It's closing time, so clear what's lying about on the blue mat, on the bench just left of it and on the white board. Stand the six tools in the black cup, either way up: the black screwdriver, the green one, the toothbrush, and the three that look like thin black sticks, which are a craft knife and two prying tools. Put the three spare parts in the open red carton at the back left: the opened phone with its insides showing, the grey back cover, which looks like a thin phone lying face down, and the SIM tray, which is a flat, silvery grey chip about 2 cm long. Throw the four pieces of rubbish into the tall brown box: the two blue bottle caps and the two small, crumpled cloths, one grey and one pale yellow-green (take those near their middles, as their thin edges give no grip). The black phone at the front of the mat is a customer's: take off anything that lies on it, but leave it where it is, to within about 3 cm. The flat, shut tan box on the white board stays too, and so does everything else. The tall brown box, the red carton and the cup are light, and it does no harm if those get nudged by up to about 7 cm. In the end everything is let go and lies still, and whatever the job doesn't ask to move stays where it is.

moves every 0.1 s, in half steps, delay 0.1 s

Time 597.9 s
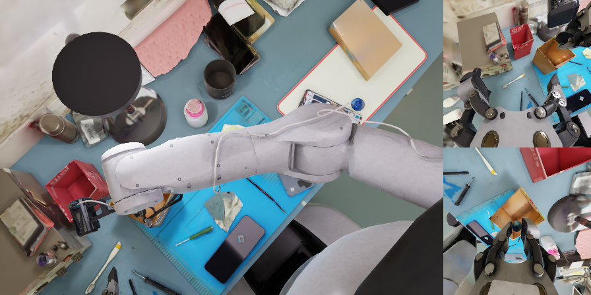C580 R451716255479597491464501593019e542656276 L432692216462556574589501545121e519683132

R503578508
R504568501
R503546494
R503528494
R500512497500498500514
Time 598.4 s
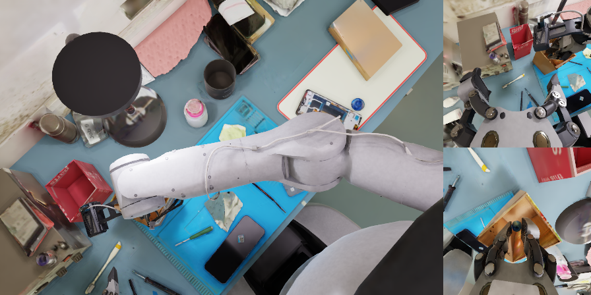C580 R452728256480598492464500593019e541656274 L432692216462556574589501545121e519683132

R500504497500498500510e496488504
R500500497500500500508e494486506
R499498507
hold
hold
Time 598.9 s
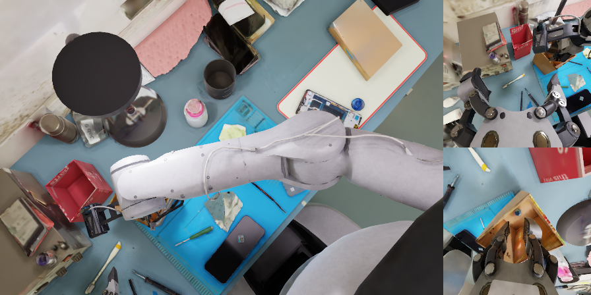C580 R452728256480598492464500593028e541655274 L432692216462556574589501545121e519683132

hold
hold
hold
R500488500
R500476500
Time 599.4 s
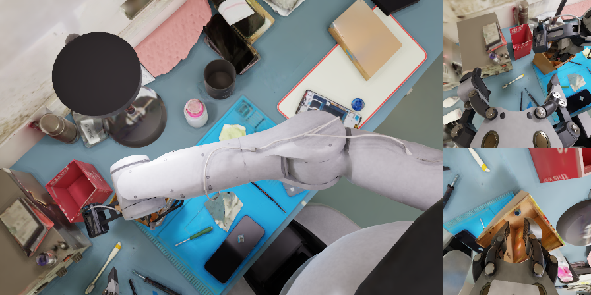C580 R452727255480598492464500593028e541654275 L432692216462556574589501545121e519683132

R499446501
R500424503
R504422510499502504500
R513430515497504509500e525474563
R552460542495506520500e578502609
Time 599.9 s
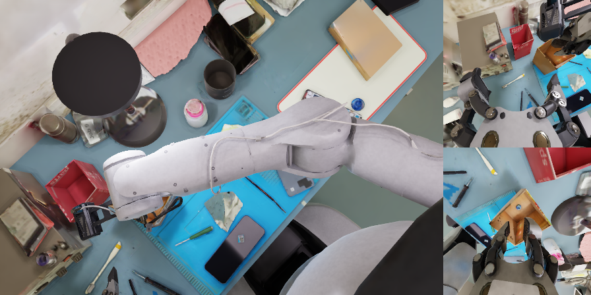C580 R454712255478597490465502594028e547653284 L432692216462556574589501545121e519683132

R585484571493504530500
R613518585493506521500
R617530580495508514500
R614538572497506506500
R614542572500508500500
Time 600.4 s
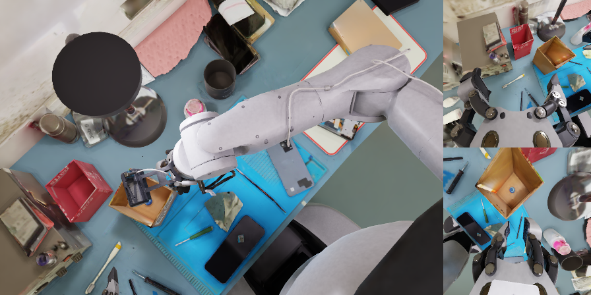C580 R480714273460591487470500595028e577657306 L432692216462556574589501545121e519683132

R613544568501506493506
R614548566504506487506
R611554563505508480506
R611560558507506476500
R595562548507504473500
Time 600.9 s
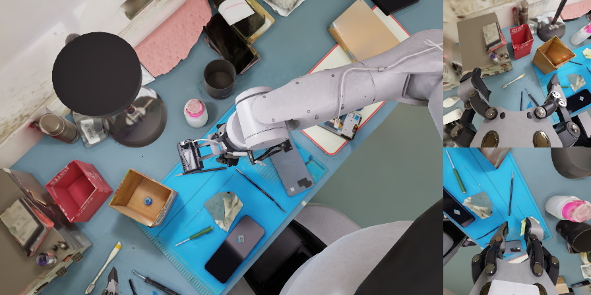C580 R506727288473596493474500597035e597658311 L432692216462556574589501545121e519683132

R581564540507504473500
R546548522504504484500
R521532510501502493500
R507516501
R503506500e496492504
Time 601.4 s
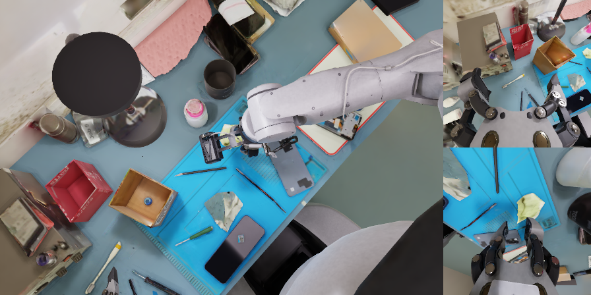C580 R515736293483598496476500597035e601658312 L432692216462556574589501545121e519683132

Re496492504
hold
hold
hold
R500508500
R500516500
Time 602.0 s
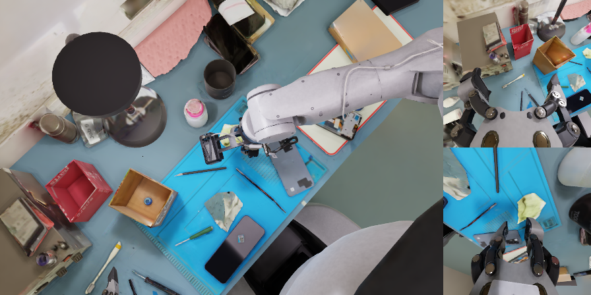C580 R515736293483598496476500597035e600658312 L432692216462556574589501545121e519683132

R501530496
R501540496
R503540494
R503536494
R501524496
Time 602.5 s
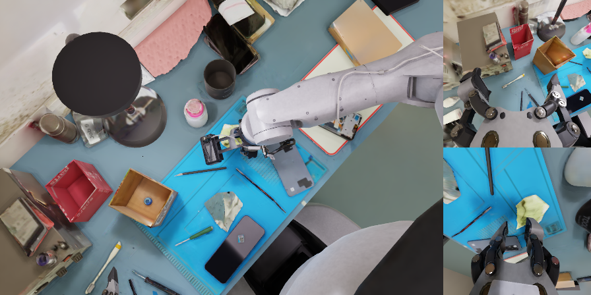C580 R515745293483598496476500597035e600660310 L432692216462556574589501545121e519683132

R501514496
R500504497500500500464
R501502496500498500464
R501500496500498500478
R500500494500500500493
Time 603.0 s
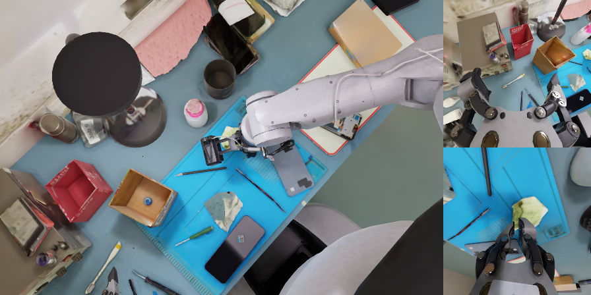C580 R515746293483598496476500597008e599660310 L432692216462556574589501545121e519683132

R500500497500500500493
R500502497500498500493
hold
R499488499
R500478500
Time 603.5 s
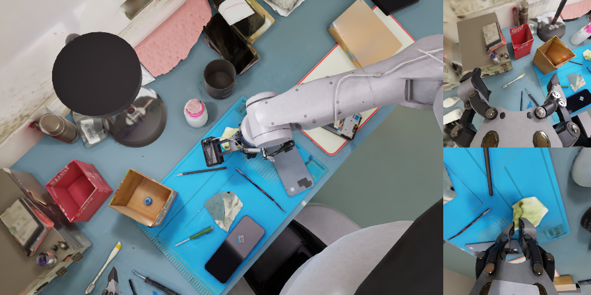C580 R515745292483598496475500597008e600659311 L432692216462556574589501545121e519683132

R499452504
R500432506
R494418506
R496416504500498503493
R484408476497488511493
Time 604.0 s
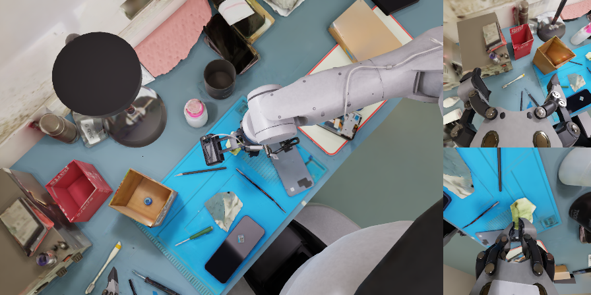C580 R515727290482598494474501596008e600655313 L432692216462556574589501545121e519683132

R474402447496478518493
R455404423495478520493e476472513
R439410416495482520493e452474509
R421416418496478516493
R411420419496474513493
